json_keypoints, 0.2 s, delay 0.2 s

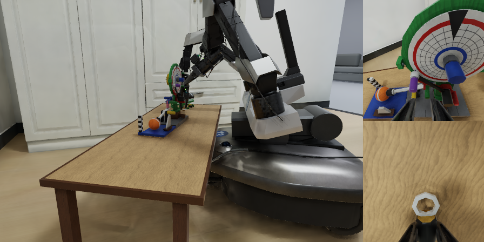R 356 -276 331, 8 -20 -98, 91 41 -1, 22. L 284 -13 505, 74 -1 -67, -10 -99 -10, 20. Camera 76 1048 600, 21 -95 -25, -98 -21 0
{"right": {"points": [346.6, -252.1, 448.5, 336.7, -284.3, 331.5, 375.0, -267.1, 331.0]}, "left": {"points": [195.2, -12.5, 585.7, 282.1, -33.2, 503.2, 286.1, 6.4, 507.0]}}

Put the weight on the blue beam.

{"right": {"points": [356.8, -257.4, 470.3, 352.9, -263.8, 350.2, 371.4, -256.4, 350.8]}, "left": {"points": [180.2, -47.6, 551.0, 274.2, -68.5, 476.5, 276.2, -28.5, 478.7]}}
